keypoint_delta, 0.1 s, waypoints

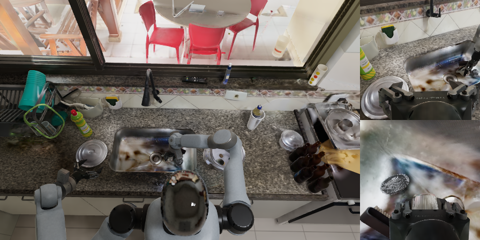R -53 1441 631, -20 98 1, -93 -18 -32, 53. L -437 1105 463, 30 58 76, 92 3 -39, 102. Camera 1479, 1 83 56, 100 -2 0

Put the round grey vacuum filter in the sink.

R500504500463493487537508514
